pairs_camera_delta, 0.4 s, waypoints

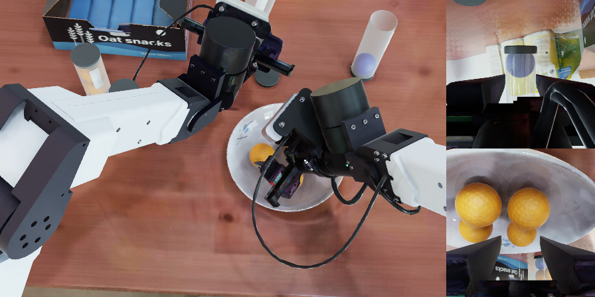R 70 8 774, -53 0 85, -58 73 -36, 47. L 44 -194 795, 30 -66 68, -91 -42 -1, 41. Camera 741, 1 -44 -90

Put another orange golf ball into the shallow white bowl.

R: position x=+12 y=+2 z=-50 rotation rx=+4.2 ry=-9.3 rz=+0.0 grip=+11 | L: position x=+30 y=-7 z=+60 rotation rx=+0.1 ry=+10.0 rz=-7.2 grip=-41
